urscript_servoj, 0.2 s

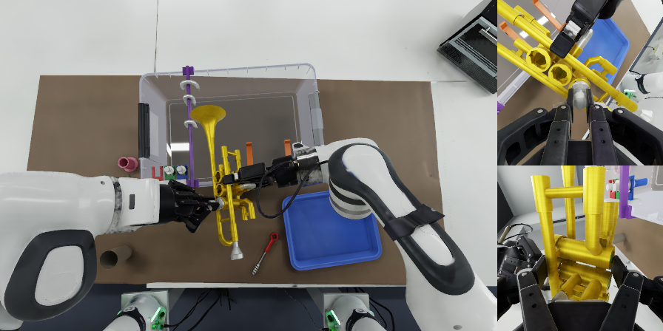R joints -1 10 24 -112 82 108 -19, 491 45 307, -20 96 -19, -14 -22 -97, 76. L joints -14 -17 -10 -117 -44 110 32, 442 83 364, -1 -64 -77, -64 -59 50, 16. Camera 460 4 891, 13 -1 -99, 1 -100 1
servoj([-0.0247, 0.1784, 0.4122, -1.9587, 1.4356, 1.8809, -0.3403]) # right
rq_move(36) # right
servoj([-0.2440, -0.3008, -0.1776, -2.0485, -0.7650, 1.9245, 0.5581]) # left
rq_move(208) # left

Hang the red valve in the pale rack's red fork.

servoj([-0.0254, 0.1789, 0.4132, -1.9582, 1.4360, 1.8765, -0.3403]) # right
rq_move(151) # right
servoj([-0.1863, -0.3072, -0.2287, -2.0459, -0.7731, 1.9140, -0.0806]) # left
rq_move(255) # left
